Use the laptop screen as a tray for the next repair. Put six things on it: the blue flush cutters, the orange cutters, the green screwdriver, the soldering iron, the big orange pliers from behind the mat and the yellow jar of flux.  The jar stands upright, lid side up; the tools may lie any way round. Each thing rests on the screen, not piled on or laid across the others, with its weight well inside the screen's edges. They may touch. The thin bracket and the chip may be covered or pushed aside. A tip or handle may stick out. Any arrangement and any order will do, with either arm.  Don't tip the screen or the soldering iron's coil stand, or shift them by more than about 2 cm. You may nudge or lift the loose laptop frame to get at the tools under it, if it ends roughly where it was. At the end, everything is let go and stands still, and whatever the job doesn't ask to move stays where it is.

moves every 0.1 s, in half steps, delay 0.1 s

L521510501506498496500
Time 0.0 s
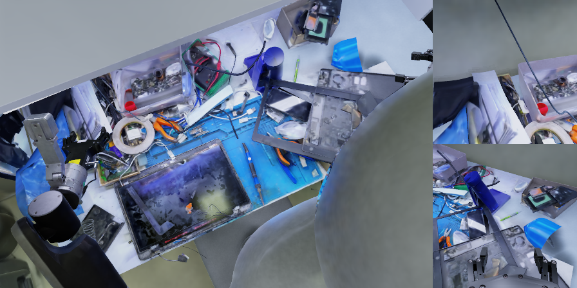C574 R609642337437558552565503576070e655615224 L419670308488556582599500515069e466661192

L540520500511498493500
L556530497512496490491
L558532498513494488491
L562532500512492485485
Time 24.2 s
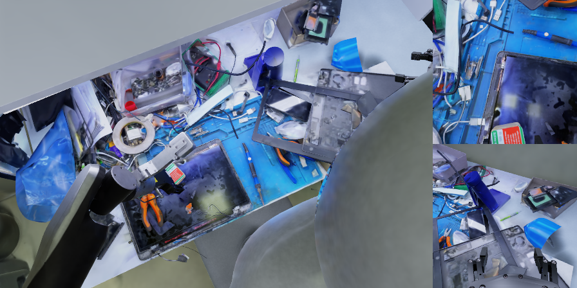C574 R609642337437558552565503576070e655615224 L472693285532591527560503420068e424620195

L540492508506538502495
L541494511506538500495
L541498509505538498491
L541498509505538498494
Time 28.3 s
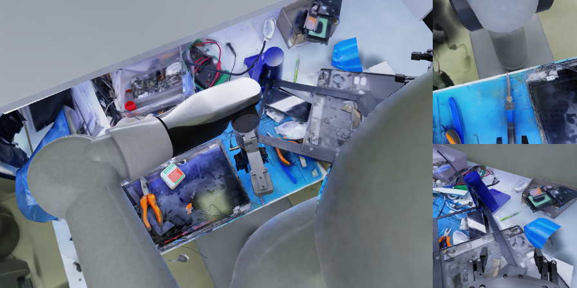C574 R609642337437558552565503576070e655615224 L528700290520593470404512475029e453608271

L500522494
L501514496
L501512496
L501508498500500500470
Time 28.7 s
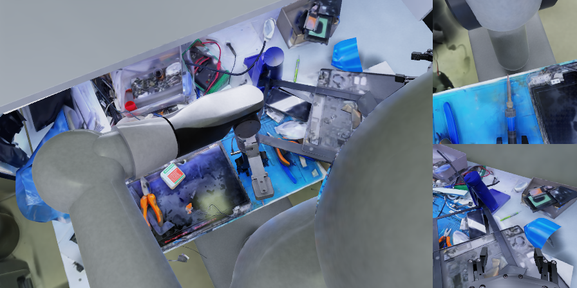C574 R609642337437558552565503576070e655615224 L528704288519593470404512475029e455607272

L501504498500500500470
L501502498500500500482
L501502498500500500489
L501502498500500500489
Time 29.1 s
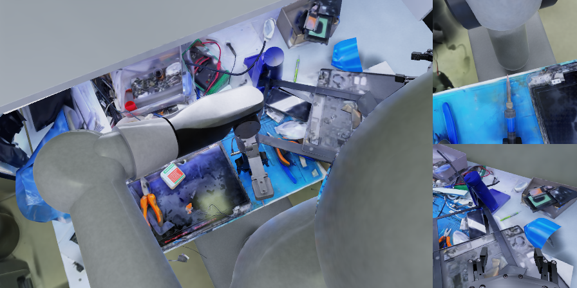C574 R609642337437558552565503576070e655615224 L528705288519593470404512475011e455607272

L501502498500500500489
L497488497
L493476495
L484468496e484464496
L480470497e481460495
L474474497
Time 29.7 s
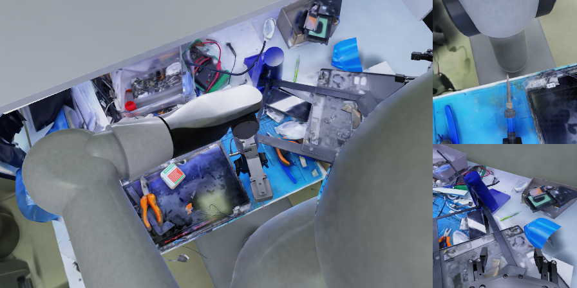C574 R609642337437558552565503576070e655615224 L527701287520593469404512475011e454604272

L475474493
L482484496
L494492500
hold
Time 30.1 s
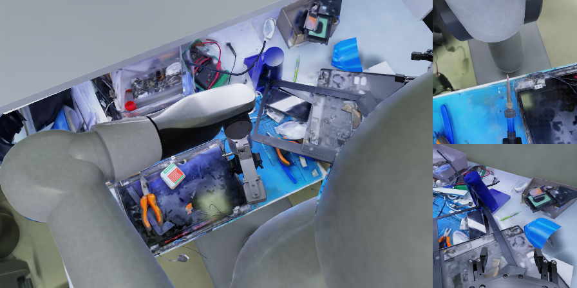C574 R609642337437558552565503576070e655615224 L523697285519593470404512475011e450599270

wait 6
L477492492502494505490
L457484484505486510490
L442482478503484510490
L438482473502486507490
